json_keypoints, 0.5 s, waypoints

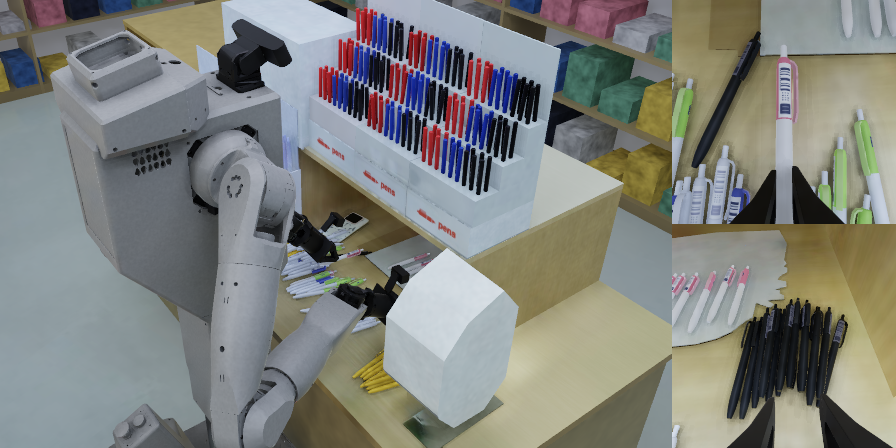R 388 -230 105, 86 -5 -50, -6 -100 0, 27. L 400 96 60, 65 -7 -76, -8 -100 2, 10. Camera -575 -1241 1306, 49 66 -56, 81 -59 0
{"right": {"points": [284.8, -224.4, 165.4, 389.7, -206.9, 105.1, 386.9, -253.7, 104.9]}, "left": {"points": [323.0, 104.7, 151.0, 399.2, 81.3, 60.0, 401.7, 110.8, 59.3]}}

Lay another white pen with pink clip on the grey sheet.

{"right": {"points": [284.5, -224.3, 165.1, 389.5, -206.5, 104.9, 386.8, -253.8, 104.7]}, "left": {"points": [468.3, 61.2, 141.4, 546.1, 39.7, 51.8, 548.8, 64.5, 51.7]}}
